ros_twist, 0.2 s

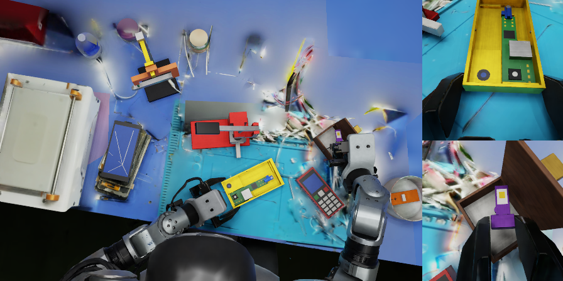R 269 -283 56, 68 7 -73, 9 -100 -1, 20. L 153 -38 11, 40 -77 -50, -88 -47 1, 68. Camera 159 8 873, 14 0 -99, 4 -100 1

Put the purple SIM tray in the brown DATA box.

right_twist: {linear: {x: -0.002, y: -0.003, z: -0.016}, angular: {x: 0.00, y: 0.00, z: 0.00}}
right_gripper: {position: 0.003}
left_twist: {linear: {x: 0.000, y: 0.000, z: 0.000}, angular: {x: 0.00, y: 0.00, z: 0.00}}
left_gripper: {position: 0.052}
